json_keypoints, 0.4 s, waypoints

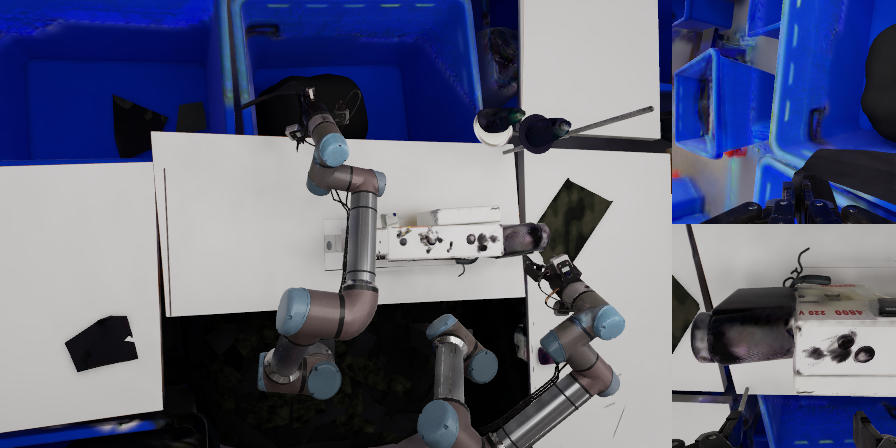R 378 -342 430, 51 -2 -86, 1 100 -1, 88. L 886 336 265, 70 16 -69, -68 -15 -72, 8. Camera 455 557 1648, 3 -22 -97, -2 -97 22
{"right": {"points": [317.8, -339.7, 533.5, 377.8, -395.6, 430.7, 379.1, -288.0, 429.2]}, "left": {"points": [802.0, 316.6, 348.5, 877.0, 334.0, 255.4, 895.8, 338.1, 275.5]}}

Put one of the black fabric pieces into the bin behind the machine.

{"left": {"points": [875.6, 211.3, 350.7, 947.9, 212.6, 254.4, 963.2, 212.7, 268.0]}}
